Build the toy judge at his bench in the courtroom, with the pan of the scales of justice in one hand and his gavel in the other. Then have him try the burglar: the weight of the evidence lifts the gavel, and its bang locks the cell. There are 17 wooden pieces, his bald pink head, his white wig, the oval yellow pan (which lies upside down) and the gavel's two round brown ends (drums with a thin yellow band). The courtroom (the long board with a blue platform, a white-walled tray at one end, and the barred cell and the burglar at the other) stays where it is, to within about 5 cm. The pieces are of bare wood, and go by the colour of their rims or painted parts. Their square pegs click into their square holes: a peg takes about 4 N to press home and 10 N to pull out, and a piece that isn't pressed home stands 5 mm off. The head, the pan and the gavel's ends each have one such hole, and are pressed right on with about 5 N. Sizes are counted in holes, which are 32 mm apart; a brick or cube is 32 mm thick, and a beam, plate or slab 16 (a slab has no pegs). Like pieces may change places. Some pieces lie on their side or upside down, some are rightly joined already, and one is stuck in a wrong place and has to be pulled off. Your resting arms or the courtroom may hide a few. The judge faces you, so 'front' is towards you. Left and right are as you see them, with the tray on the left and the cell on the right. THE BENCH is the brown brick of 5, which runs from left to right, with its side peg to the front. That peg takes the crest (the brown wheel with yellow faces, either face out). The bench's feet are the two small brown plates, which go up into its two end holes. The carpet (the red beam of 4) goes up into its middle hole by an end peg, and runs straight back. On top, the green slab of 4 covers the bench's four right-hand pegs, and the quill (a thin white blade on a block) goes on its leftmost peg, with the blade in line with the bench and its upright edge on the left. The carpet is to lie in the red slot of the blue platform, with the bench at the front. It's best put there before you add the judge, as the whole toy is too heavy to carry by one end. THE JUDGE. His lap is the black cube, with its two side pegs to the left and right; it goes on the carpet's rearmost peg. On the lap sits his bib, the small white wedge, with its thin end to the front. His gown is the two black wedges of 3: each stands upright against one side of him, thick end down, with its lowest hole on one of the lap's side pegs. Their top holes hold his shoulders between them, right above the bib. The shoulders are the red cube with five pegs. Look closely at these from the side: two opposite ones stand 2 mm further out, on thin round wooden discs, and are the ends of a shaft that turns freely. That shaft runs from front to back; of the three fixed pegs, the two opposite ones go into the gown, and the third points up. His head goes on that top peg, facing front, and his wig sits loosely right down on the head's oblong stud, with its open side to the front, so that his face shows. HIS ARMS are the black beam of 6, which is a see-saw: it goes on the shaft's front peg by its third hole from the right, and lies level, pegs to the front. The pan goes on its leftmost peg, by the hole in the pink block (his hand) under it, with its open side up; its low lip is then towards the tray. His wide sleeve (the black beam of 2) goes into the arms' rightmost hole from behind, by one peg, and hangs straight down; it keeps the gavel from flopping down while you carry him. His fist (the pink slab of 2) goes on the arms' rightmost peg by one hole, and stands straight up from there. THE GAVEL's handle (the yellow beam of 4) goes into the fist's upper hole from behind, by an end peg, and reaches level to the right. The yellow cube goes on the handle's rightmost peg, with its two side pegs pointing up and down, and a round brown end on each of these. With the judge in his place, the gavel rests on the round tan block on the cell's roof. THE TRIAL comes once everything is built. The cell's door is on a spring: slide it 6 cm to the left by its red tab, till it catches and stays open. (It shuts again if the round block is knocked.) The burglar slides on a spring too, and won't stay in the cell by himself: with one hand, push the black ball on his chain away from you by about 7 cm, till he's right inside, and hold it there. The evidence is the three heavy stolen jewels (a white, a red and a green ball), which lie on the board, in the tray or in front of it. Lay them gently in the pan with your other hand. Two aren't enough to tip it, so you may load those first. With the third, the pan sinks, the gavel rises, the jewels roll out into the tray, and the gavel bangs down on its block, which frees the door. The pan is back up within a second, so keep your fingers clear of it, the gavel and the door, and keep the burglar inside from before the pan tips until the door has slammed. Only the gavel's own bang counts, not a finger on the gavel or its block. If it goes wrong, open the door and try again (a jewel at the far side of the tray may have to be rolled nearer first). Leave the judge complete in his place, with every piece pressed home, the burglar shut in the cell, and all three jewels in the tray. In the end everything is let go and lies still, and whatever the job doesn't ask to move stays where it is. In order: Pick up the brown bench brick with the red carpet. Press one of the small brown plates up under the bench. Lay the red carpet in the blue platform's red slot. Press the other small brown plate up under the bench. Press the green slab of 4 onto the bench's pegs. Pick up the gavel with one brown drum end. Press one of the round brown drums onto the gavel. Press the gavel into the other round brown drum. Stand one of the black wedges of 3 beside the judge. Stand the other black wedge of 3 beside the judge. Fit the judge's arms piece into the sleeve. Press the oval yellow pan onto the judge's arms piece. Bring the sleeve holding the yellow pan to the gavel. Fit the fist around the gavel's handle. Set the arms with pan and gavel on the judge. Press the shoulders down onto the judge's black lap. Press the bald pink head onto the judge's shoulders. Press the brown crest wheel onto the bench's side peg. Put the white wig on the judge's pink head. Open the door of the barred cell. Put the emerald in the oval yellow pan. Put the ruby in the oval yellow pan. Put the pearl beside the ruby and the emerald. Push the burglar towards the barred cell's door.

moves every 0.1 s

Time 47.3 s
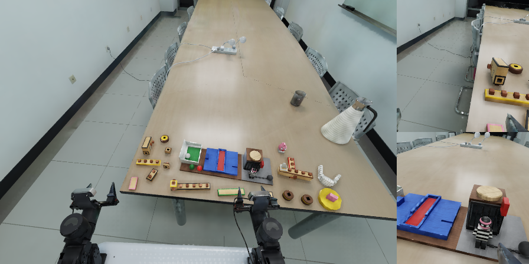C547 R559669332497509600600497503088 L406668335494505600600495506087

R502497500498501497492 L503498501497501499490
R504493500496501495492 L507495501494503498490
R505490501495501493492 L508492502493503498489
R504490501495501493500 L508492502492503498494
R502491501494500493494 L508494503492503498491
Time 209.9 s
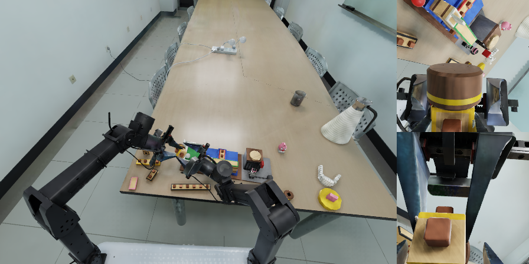C547 R486644361416477550549429550063 L486641356576563515549429551031

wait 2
R509503495
R519506490
R528508484
R532507482
R523505486
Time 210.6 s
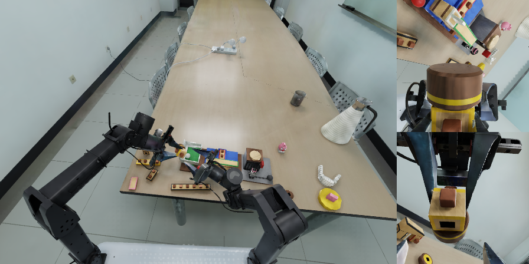C547 R496647355416477550549429550063 L486641356576563515548429551031

R517499492494499499500 L501500499504502500490
R516496496487499499500 L501500498508505501490
R512494500481499499500 L501500498513508502490
R507496503477500498500 L500499498517509502490
R504494500476500498500 L500500499519510502490
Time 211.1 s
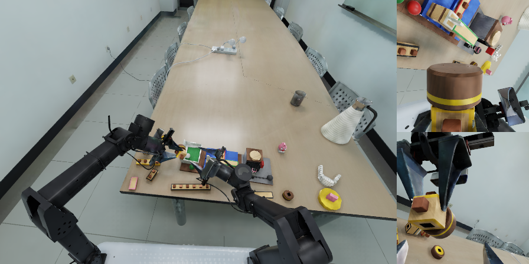C547 R501641353416487552548440564063 L486643355577562517554423535031

R505494497475500498500 L501500499520511503490
R505495493475501498500 L501500499521511503490
R505497491475501498500 L501501499521511503490
R505499488475502498500 L501500499522511503490
R505501486475502498500 L501500499522511503490
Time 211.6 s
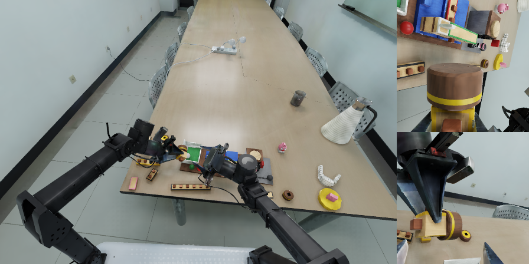C547 R503635349416507554548464580063 L486645354578559521561420501031

R505503484475503498500 L501500499522510504490
R505504483476503498500 L500500499522510504490
R504506482476503497500 L500500499522510504490
R504507482476503497500 L500499499522510504490
R503509483477503497500 L500499499522510504490
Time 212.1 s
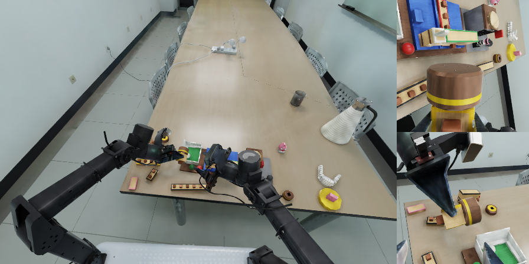C547 R505635341419528551551492586063 L486647353578557525562429467031

R503511484477504496500 L500499499522510504490
R503511482477504495500 L500500499522510504490
R503511481477504495500 L500500498522510504490
R501513482479504495500 L500500498522510504490
R498515485481504495500 L500499498522509504490
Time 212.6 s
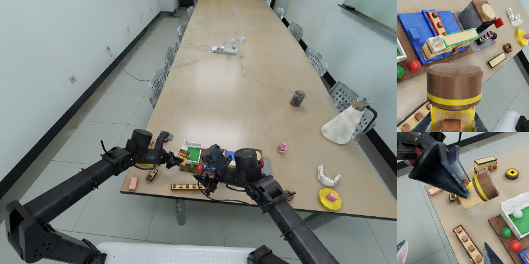C547 R505638333423547543556516581063 L486649351580553529558448437031

R489518496488503496500 L500499499522509505490
R482520507494502498500 L500499499522509505490
R482517511 L499499498522509505490
R485512510 L499500498522509505490
R492506506 L500499498522508505490
